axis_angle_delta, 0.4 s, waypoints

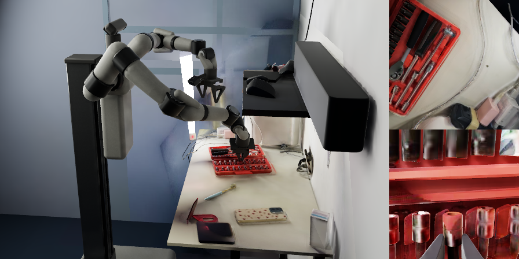R 499 58 35, -5 33 -94, 99 14 -1, 11. L 354 174 270, -2 1 -100, -70 72 2, 89. Camera 489 -1752 825, -10 93 -34, 99 10 0

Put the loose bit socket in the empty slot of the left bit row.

right position: -0.1 0.0 -0.7; rotation: -0.10 -0.81 -0.58 0.2; gripper: 0.0
